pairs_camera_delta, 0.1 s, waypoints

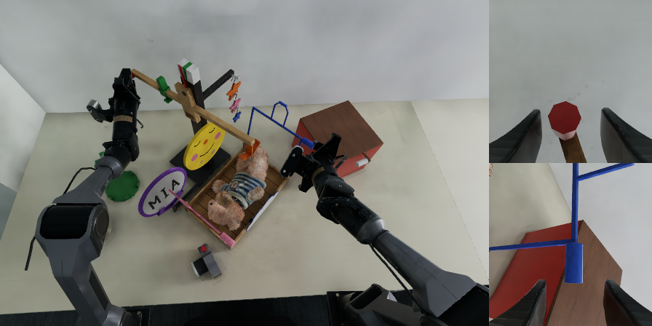R 182 -31 751, 3 -46 89, 42 -80 -43, 40. L -325 -236 790, -8 -93 36, 14 -36 -92, 40. Camera 895, 2 -48 -88

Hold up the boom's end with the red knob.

R: position x=-1 y=+0 z=-1 rotation rx=-0.1 ry=+0.6 rz=-0.2 grip=-1 | L: position x=-4 y=+0 z=+2 rotation rx=-0.5 ry=-0.1 rz=-0.3 grip=+1
